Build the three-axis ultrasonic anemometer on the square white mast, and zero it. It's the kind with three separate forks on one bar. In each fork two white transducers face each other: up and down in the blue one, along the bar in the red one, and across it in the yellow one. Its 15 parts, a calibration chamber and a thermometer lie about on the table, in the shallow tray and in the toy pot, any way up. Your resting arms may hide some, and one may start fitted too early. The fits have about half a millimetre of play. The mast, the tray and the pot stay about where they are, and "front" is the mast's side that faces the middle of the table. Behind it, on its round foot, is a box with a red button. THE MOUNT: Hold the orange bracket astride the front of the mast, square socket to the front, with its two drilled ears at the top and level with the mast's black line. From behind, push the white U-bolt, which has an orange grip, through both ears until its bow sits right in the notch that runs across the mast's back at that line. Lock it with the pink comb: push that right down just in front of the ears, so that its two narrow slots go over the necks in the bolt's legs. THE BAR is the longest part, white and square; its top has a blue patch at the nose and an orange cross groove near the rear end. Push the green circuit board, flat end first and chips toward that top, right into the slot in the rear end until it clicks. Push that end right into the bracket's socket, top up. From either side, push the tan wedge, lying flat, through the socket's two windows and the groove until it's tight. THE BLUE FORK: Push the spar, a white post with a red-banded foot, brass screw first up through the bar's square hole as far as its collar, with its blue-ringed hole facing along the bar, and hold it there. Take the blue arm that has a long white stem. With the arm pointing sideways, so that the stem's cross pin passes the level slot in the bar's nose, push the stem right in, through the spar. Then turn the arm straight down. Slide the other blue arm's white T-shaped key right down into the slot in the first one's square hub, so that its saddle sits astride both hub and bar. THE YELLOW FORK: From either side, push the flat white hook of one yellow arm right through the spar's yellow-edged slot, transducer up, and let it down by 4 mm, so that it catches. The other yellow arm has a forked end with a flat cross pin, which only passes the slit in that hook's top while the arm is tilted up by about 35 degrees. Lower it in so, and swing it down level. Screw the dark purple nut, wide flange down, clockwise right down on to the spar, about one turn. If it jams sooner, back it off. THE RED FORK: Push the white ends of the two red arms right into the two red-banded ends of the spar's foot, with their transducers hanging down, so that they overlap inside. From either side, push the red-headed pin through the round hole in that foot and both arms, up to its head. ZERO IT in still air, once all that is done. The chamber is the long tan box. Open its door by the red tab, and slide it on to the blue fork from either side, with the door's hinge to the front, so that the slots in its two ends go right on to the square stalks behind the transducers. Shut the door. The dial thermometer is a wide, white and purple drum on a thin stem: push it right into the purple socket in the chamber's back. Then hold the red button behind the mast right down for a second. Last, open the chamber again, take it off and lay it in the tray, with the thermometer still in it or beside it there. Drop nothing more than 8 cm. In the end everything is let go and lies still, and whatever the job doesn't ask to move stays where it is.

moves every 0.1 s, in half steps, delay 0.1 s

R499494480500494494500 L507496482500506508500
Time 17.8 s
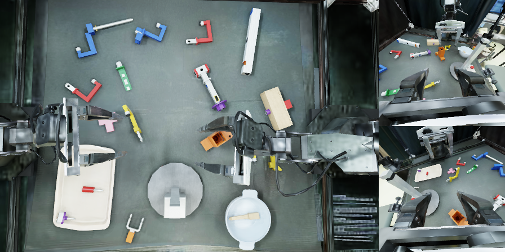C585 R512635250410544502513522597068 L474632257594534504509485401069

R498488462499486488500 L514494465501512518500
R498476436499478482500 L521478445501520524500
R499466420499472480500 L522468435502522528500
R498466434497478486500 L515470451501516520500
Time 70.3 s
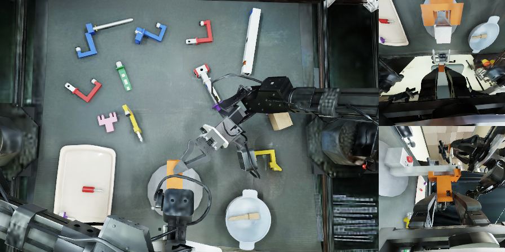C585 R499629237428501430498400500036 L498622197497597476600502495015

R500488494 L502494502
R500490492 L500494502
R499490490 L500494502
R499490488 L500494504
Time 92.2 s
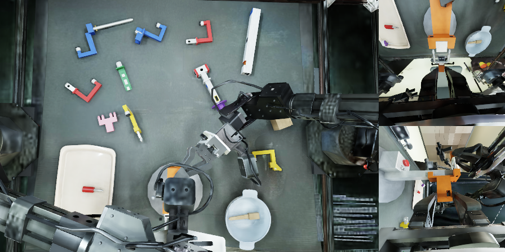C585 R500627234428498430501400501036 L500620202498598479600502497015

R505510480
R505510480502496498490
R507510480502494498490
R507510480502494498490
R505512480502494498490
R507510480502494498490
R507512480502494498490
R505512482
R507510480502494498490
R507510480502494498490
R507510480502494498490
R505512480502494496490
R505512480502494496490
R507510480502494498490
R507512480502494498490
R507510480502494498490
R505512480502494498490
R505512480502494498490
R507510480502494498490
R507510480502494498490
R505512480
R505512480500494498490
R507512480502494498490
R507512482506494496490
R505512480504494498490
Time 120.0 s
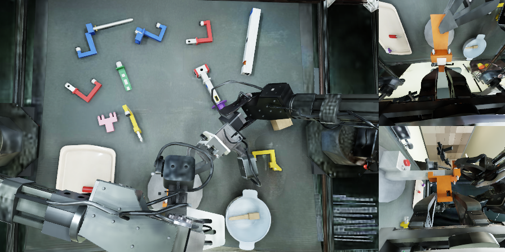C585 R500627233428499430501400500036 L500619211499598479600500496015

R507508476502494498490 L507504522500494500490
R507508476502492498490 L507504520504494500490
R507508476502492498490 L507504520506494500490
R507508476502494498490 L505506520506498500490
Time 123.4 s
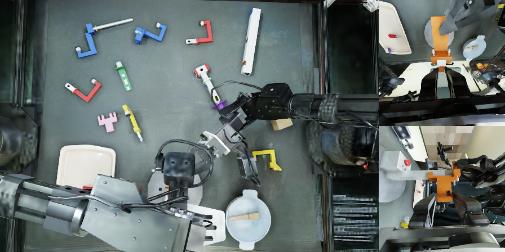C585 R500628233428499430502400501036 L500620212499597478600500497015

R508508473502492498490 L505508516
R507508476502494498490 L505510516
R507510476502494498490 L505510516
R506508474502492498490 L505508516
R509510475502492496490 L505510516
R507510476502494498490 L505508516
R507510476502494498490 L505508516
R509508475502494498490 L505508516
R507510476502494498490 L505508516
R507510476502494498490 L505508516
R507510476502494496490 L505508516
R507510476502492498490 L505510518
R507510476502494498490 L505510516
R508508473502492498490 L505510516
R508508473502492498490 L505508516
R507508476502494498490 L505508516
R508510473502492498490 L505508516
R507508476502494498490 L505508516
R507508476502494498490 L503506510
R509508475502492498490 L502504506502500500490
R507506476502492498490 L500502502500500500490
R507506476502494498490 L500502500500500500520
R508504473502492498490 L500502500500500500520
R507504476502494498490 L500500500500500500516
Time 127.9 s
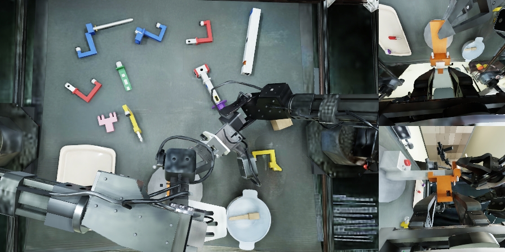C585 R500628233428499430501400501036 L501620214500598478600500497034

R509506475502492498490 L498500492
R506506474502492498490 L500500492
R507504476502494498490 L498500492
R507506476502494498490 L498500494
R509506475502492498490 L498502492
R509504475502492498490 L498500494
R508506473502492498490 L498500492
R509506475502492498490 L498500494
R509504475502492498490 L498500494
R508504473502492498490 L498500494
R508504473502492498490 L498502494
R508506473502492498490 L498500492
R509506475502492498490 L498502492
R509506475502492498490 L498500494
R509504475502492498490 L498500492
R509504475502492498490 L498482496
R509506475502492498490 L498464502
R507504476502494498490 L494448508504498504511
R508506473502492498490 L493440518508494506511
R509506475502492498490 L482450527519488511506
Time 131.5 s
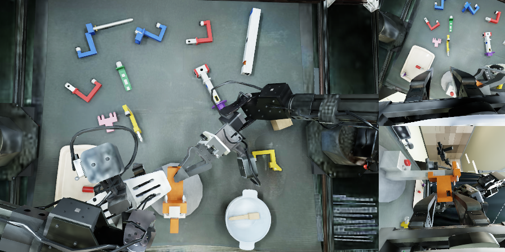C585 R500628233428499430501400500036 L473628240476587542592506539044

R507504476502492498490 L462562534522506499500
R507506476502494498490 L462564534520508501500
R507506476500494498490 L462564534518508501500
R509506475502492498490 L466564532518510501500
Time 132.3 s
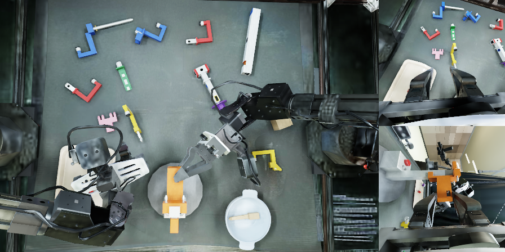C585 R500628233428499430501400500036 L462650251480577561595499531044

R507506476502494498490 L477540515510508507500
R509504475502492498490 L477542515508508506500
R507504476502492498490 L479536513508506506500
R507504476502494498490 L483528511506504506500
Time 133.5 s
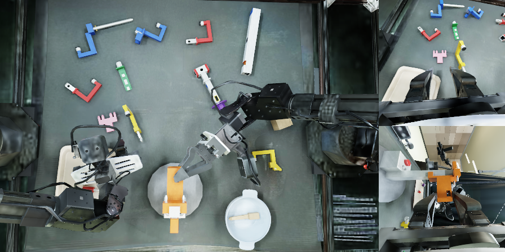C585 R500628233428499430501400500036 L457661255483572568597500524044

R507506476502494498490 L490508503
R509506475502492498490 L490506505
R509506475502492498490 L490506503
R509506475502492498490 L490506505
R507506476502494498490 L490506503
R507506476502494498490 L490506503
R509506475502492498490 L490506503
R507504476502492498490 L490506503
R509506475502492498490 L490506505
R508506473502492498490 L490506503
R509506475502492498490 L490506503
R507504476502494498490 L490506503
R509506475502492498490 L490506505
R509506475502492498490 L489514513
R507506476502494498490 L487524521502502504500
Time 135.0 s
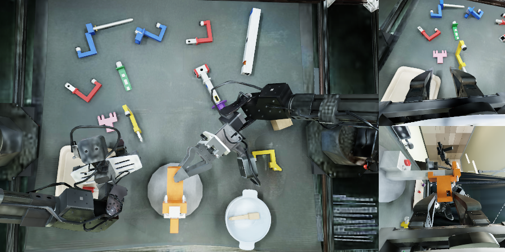C585 R500628233428499430501400500036 L457662255483571568597500524044

R507506476502494498490 L486530527
R509506475502492498490 L484532533500500504500
R509506475502492498490 L486530533
R507506476502494498490 L486528529
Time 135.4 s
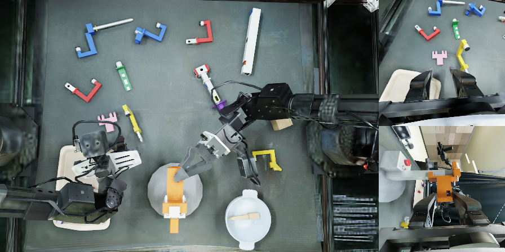C585 R500628233428499430501400500036 L457666258484572567597500523044

R508506473502492498490 L485524525502498502500
R509506475502492498490 L485520521
R507506476502494498490 L485518521
R507504476502494498490 L487516517504498504500
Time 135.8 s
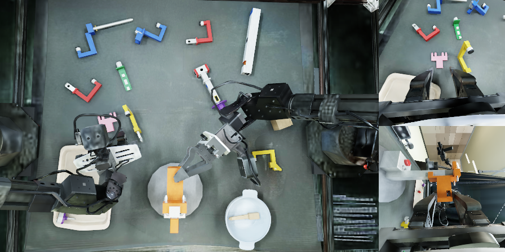C585 R500628233428499430501400500036 L456668261485573567597499523044

R507504476502492498490 L485516519504498506500
R509506475502492498490 L485518519502498506500
R509506475502492498490 L485516517
R508504473502492498490 L487510515
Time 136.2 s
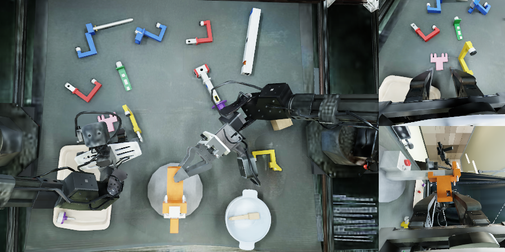C585 R500628233428499430501400500036 L456670263485573567597499523044

R508506473502492498490 L485508511
R507504476502494498490 L487508511504498504500
R508506473502492498490 L486506509
R509506475502492498490 L486506509
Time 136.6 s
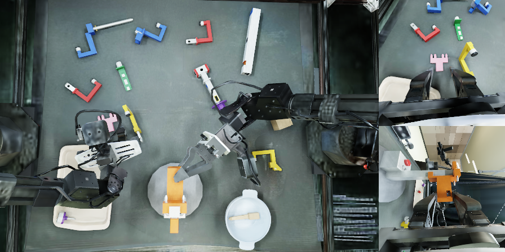C585 R500628233428499430501400500036 L456671263484573567597499523044

R507506476502494498490 L484506509502500506500
R509506475502492498490 L486506509
R508506473502492498490 L486506507
R507506476502494498490 L486506507
R507504476500494498490 L486506509
R509506475502492498490 L486506507
R508506473502492498490 L486506509
R509506475502492498490 L486506509
R509504475502492498490 L486506509
R507506476502494498490 L486506507
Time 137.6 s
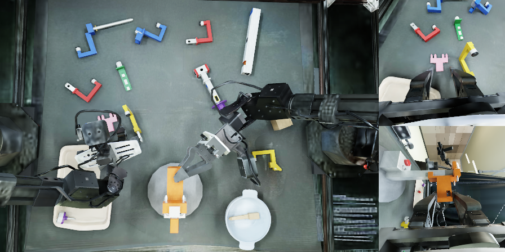C585 R500628233428499430501400500036 L456671263485573567597499523044

R507506476502494498490 L488504509
R509506475502492498490 L490504507
R509506475502492498490 L490504507
R508506473502492498490 L490504507
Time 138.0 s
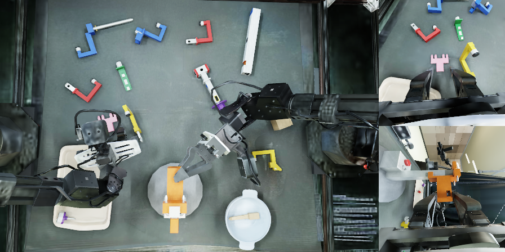C585 R500628233428499430501400500036 L456671264484573567597499523044

R509506475502492498490 L490504507
R509506475502492498490 L492504504
R507506476502494498490 L492504506
R507506476502494498490 L492504504
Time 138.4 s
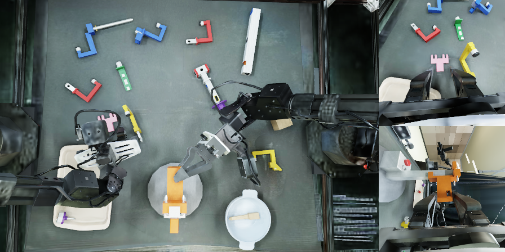C585 R500628233428499430501400500036 L456671264484573567597500523044

R509506475502492498490 L490504507
R509506475502492498490 L490504507
R507506476502494498490 L490504507
R507506476502494498490 L490504507
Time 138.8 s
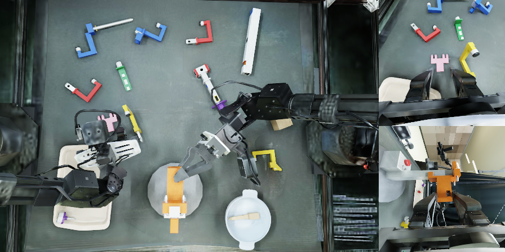C585 R500628233428499430501400500036 L456671264484573567597500523044

R509506475502492498490 L490504507
R509506475502492498490 L492502504
R507506476502494498490 L494502502
R507506476502494498490 L494502502
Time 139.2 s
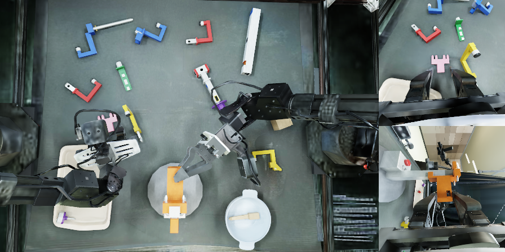C585 R500628233428499430501400500036 L455671264484572568597500523044

R509506475502492498490 L496502502498498502500
R509506475502492498490 L496502500
R509506475502492498490 L496502500
R509504475502494498490 L496502500
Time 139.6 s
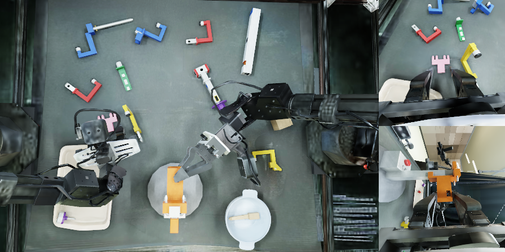C585 R500628233428499430501400500036 L455671264483572567597501523044

R507506476502494498490
R509506475502492498490 L496502500
R507506476502494498490
R507506476502494498490
R507504476502492498490
R509506475502492498490
R507506476502494498490
R507506476502494498490
R509506475502492498490
R509506475502492498490
R509504475502494498490
R507506476502494498490
R507504476502492498490
R509504475500492498490 L498502500498498500460
R507506476500494498490 L498502502498498500460
R507506476502494498490 L504500500498500498470
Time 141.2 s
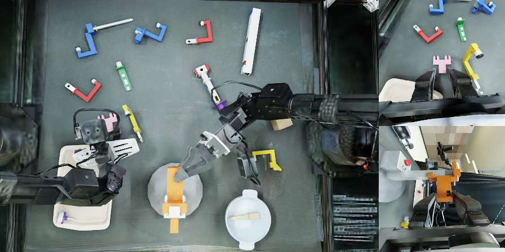C585 R500628233428499430501400500036 L454671264481572567597502524025

R509506475502492498490 L506494500498500496481
R507504476502492498490 L504494500498500498481
R507506476500494498490 L504494498500500498481
R507506476502494498490 L504494498
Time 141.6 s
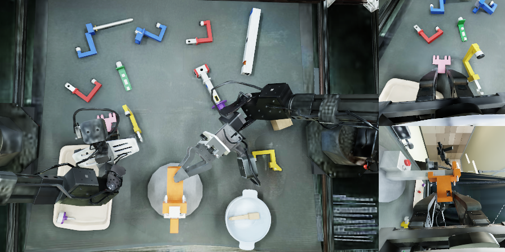C585 R500628233428499430501400500036 L453671264481572567597503524020

R509506475502492498490 L504496500
R507506476500494498490 L506494498
R507506476500494498490 L506494498
R509506475502492498490 L506494498
R509506475502492498490 L506496498
R507504476502494498490 L504496498
R507506476502494498490 L504496500
R509506475502492498490 L506496498
R508506473502492498490 L504496498
R507506476502494498490 L504494498
R507504476502492498490 L504494500
R509506475502492498490 L504496500
R507506476502494498490 L506476498
R507506476502494498490 L506458498
R507506476502494498490 L494434500498498496490
R509506475502492498490 L488422503496496494490
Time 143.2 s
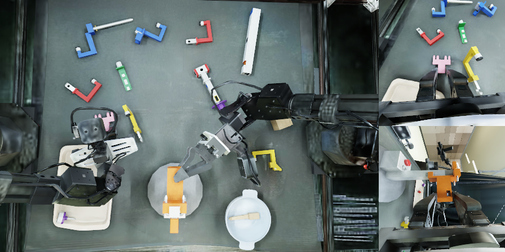C585 R500628233428499430501400500036 L452668264480572566597504525020

R509506475502492498490 L476412497490486495490
R507506476500494498490 L467410490482480497490
R507506476502494498490 L472416474474476500490
R509506475502492498490 L488424461468476500490
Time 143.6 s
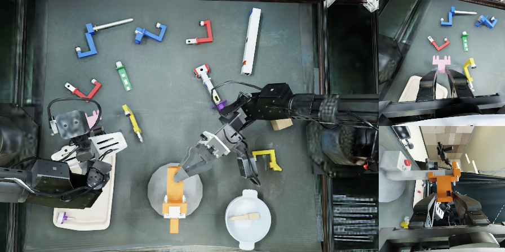C585 R500628233428499430501400500036 L447654264474577559594506533020

R509506475502492498490 L505432452462480500490
R507506476502494498490 L517436445460484500490
R507506476502494498490 L527440444458488498490
R509506475502492498490 L533440442458492496490
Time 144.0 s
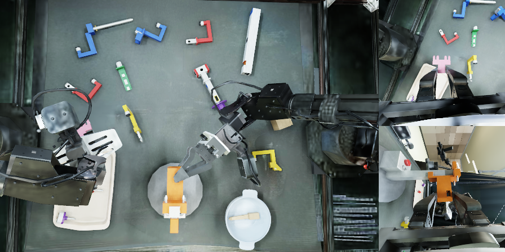C585 R500628233428499430501400500036 L446644255465586536589518542020

R508506473502492498490 L541440442456496495490
R507506476502494498490 L545440441455496493490
R509504475500492498490 L549440443457498490490
R509506475502492498490 L553440445457502490490
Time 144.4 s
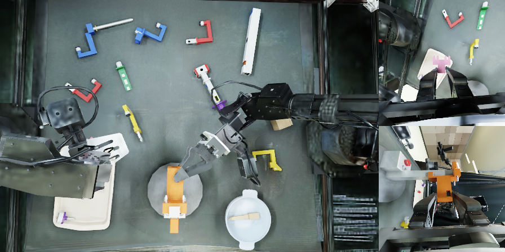C585 R500628233428499430501400500036 L452635246465593511588528539020

R507506476502494498490 L557440447457504488490
R507506476500494498490 L561440448457506486490
R507504476502492498490 L563438452459506484490
R507504476502492498490 L563438452459508482490
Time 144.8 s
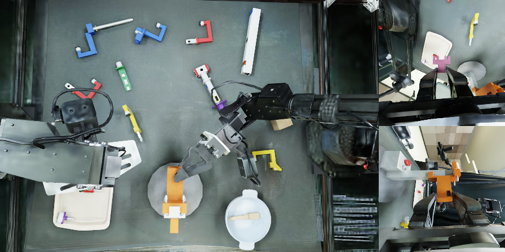C585 R500628233428499430501400500036 L460626237470595487590532528019

R507506476502494498490 L564436458461508480490
R507506476502494498490 L566436460461510480490
R507504476500494498490 L568434464463510478490
R509504475500492498490 L566434466463510476490
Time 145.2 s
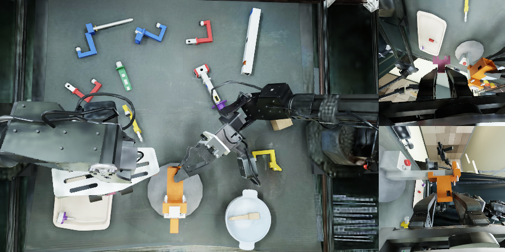C585 R500628233428499430501400500036 L470617230478591466594529516019

R509506475502492498490 L566434470462512474490
R507506476502494498490 L569434474464512474490
R507506476500494498490 L571438478464512474490
R509506475502492498490 L573442480464510472490
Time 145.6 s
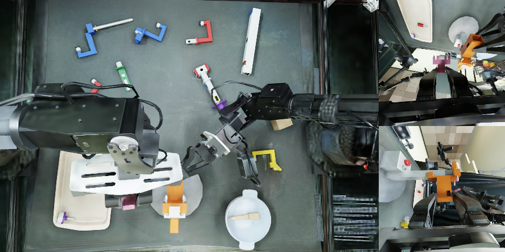C585 R500628233428499430501400500036 L481607225486584448598519504019

R508506473502492498490 L573454484468508474490
R509504475500492498490 L570468490475506477490
R507506476502494498490 L560478493479504481490
R507506476502494498490 L546488493485502485490
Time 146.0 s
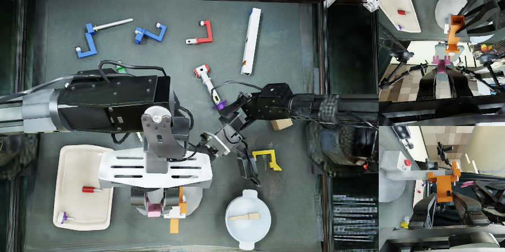C585 R500628233428499430501400500036 L493602224492575434600508497019

R509506475502492498490 L534496496491500488490
R509506475502492498490 L528500496496500492490
R509504475502494498490 L522496497498500492490
R507506476500494498490 L514496497498500492490
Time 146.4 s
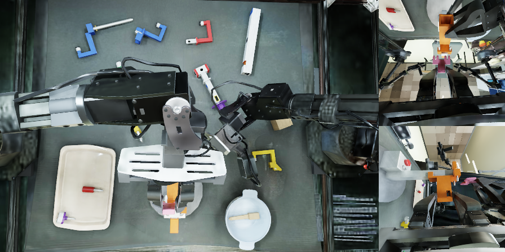C585 R500628233428499430501400500036 L498604224494572431600505496019

R509506475502492498490 L510496497498500492490
R509506475502492498490 L508500500500498494490
R507506476502494498490 L504504500
R507506476502494498490 L502502500
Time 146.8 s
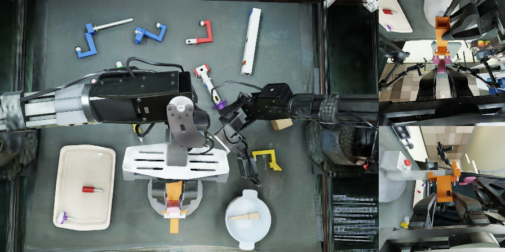C585 R500628233428499430501400500036 L499606224495571430600503496019

R509506475500492498490 L502496498
R509506475502492498490 L502490498
R507506476502494498490 L502486496
R507506476502494498490 L502486496
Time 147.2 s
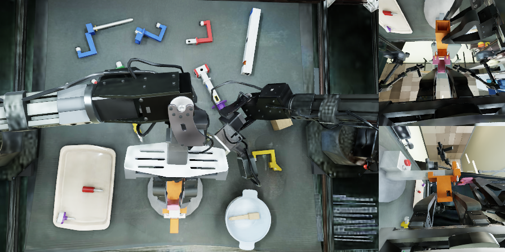C585 R500628233428499430501400500036 L499608224495572430600504497019

R509506475502492498490 L502486496
R508506473502492498490 L502486496
R507506476502494498490 L502486496
R507506476502494498490 L504486496
R509504475500492498490 L502486496
R507504476500492498490 L502486496
R507506476502494498490 L502486494500500494490
R507506476502494498490 L502486496
R509506475502492498490 L502484496
R507504476502492498490 L502482496
R507506476502494498490 L500484496
R507506476502494498490 L502484496
R507506476502494498490 L500484496
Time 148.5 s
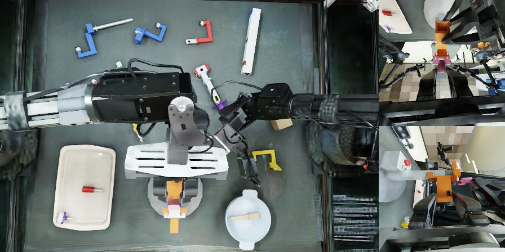C585 R500628233428499430501400500036 L500608224495572430600504497019

R507504476500492498490 L502482498
R508506473500492498490 L500486496
R509506475502492498490 L500484494
R507506476502494498490 L502484496
